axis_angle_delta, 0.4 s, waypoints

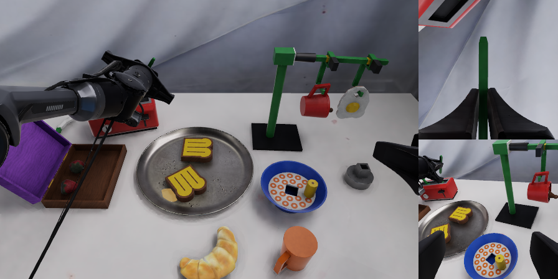R 268 -253 242, 82 47 -33, 41 -88 -24, 75. L 609 144 161, 94 2 -33, 18 79 58, 7. Camera 17 -5 497, 73 0 -68, -1 -100 -1

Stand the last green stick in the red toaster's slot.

right position: 0.0 0.0 0.0; rotation: 0.70 0.68 -0.23 0.1; gripper: 7.6
left position: -0.5 2.5 -1.8; rotation: -0.73 -0.10 0.68 35.3; gripper: 0.0
